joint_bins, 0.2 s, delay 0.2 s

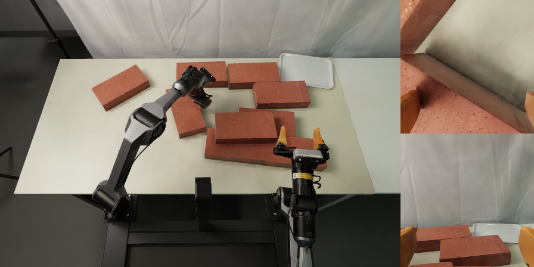R joints -7 0 -1 -2 3 4, 180 -316 257, 99 -11 9, -11 -99 -3, 100. L joints -36 140 -122 8 64 9, 464 20 54, 27 1 -96, -69 -69 -20, 100. Camera -177 -5 952, 46 1 -89, -1 -100 -1

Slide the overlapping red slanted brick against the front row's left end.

128 128 128 128 128 128 255 127 123 143 127 120 136 255
